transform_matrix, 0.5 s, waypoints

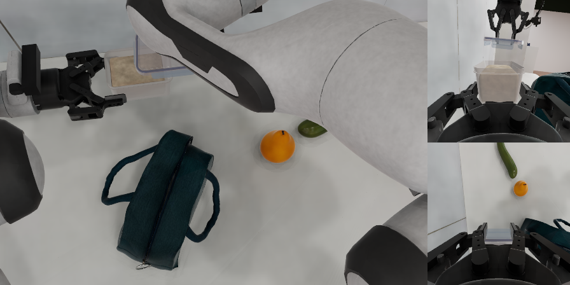R 564 -38 267, -2 -12 -99, -100 5 2, 43. L 568 145 161, 4 -100 -3, -99 -5 11, 74. Camera 99 20 1017, 35 -4 -93, -11 -99 0
right matrix: -0.051 -0.998 -0.025 0.564 -0.991 0.053 -0.121 -0.038 0.122 0.018 -0.992 0.267; gripper: 0.043
left matrix: 0.111 -0.993 0.043 0.568 -0.024 -0.046 -0.999 0.145 0.994 0.110 -0.029 0.161; gripper: 0.074

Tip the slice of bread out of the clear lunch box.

right matrix: 0.020 -1.000 0.005 0.576 -0.982 -0.021 -0.188 -0.140 0.188 -0.001 -0.982 0.169; gripper: 0.003
left matrix: 0.709 -0.701 0.070 0.558 -0.017 -0.116 -0.993 0.159 0.705 0.703 -0.094 0.130; gripper: 0.034
